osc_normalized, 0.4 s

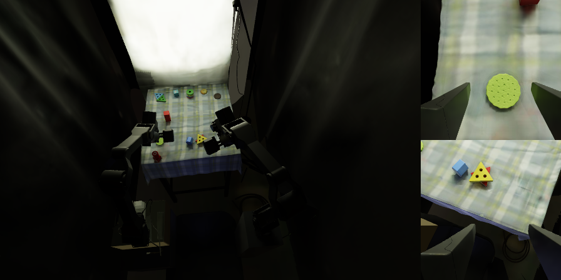R 332 -113 167, 45 19 -87, 39 -92 0, 56. L 459 199 40, 50 1 -87, 2 -100 -1, 65. Camera -145 -46 933, 54 -2 -84, -8 -100 -3

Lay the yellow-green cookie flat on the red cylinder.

[0.000, 0.000, 0.000, 0.000, 0.000, 0.000, -0.29, -0.003, -0.032, -0.101, 0.000, 0.000, 0.000, -0.52]
